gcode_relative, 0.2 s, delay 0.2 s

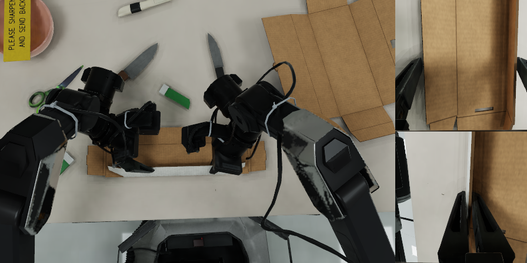R 290 -35 27, -38 40 -84, 90 -4 -43, 2. L 344 99 30, -21 -56 -80, -97 5 22, 97. Camera 202 5 909, 19 -1 -98, -7 -100 0

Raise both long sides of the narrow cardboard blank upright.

T1 G91 G1 X-0.7 Y-1.9 Z0.1 A0.1 B-1.4 C0.1 S0.0
T2 G91 G1 X-0.9 Y-0.2 Z1.4 A0.0 B-1.5 C0.0 S84.9
